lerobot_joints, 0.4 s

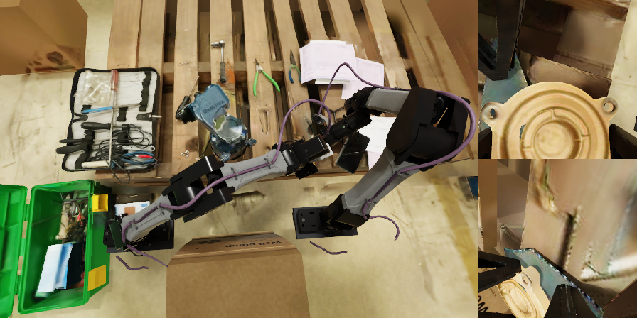R joints -18 122 68 -65 -30 -48, 261 -307 15, -24 61 -75, 27 -70 -66, 0. L joints -69 144 112 -23 1 2, 210 -266 21, 18 -54 -82, -95 -31 -1, 69. Camera 48 11 722, 24 -5 -97, -6 -100 4
{"right_j1.pos": -18.3, "right_j2.pos": 122.1, "right_j3.pos": 68.3, "right_j4.pos": -65.4, "right_j5.pos": -30.4, "right_j6.pos": -47.5, "right_grip.pos": 0, "left_j1.pos": -69.5, "left_j2.pos": 144.4, "left_j3.pos": 112.3, "left_j4.pos": -23.1, "left_j5.pos": 0.8, "left_j6.pos": 1.8, "left_grip.pos": 77}

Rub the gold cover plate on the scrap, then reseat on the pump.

{"right_j1.pos": -18.1, "right_j2.pos": 122.8, "right_j3.pos": 67.8, "right_j4.pos": -63.2, "right_j5.pos": -28.4, "right_j6.pos": -47.4, "right_grip.pos": 0, "left_j1.pos": -63.7, "left_j2.pos": 144.6, "left_j3.pos": 112.0, "left_j4.pos": -23.4, "left_j5.pos": 0.9, "left_j6.pos": 2.0, "left_grip.pos": 62}
